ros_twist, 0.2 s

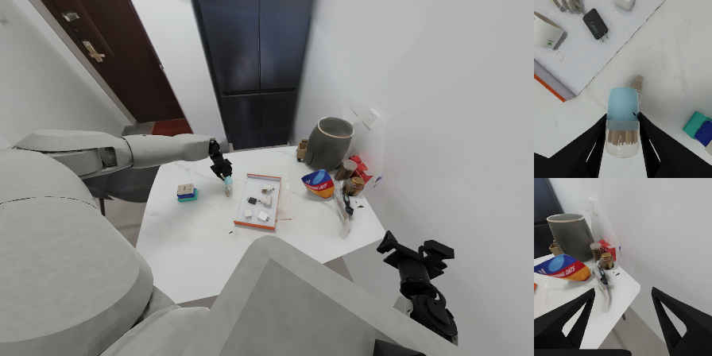R 443 -245 314, 94 -1 -34, 0 -100 2, 89. L 437 528 111, -8 -24 -97, -92 39 -2, 44. Base. Head 31 55. Camera 121 80 811, 50 29 -81, 51 -86 2

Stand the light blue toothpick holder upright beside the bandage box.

right_twist: {linear: {x: 0.000, y: 0.000, z: 0.000}, angular: {x: 0.00, y: 0.00, z: 0.00}}
right_gripper: {position: 0.089}
left_twist: {linear: {x: -0.071, y: 0.063, z: -0.001}, angular: {x: 0.66, y: -0.23, z: -0.02}}
left_gripper: {position: 0.038}
cmd_vel: {linear: {x: 0.000, y: 0.000}, angular: {z: 0.00}}
head: {pan: 0.00, tilt: 0.00}
